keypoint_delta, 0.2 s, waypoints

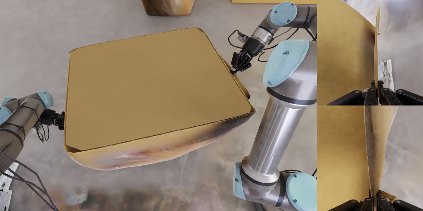R 242 814 587, -62 56 -55, 63 77 8, 6. L -487 893 400, 87 45 -17, -48 86 -17, 6. Camera 1162, -10 87 48, 99 11 0

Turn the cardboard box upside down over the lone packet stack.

R498516496503503501496494500 L501520497503494499498505498
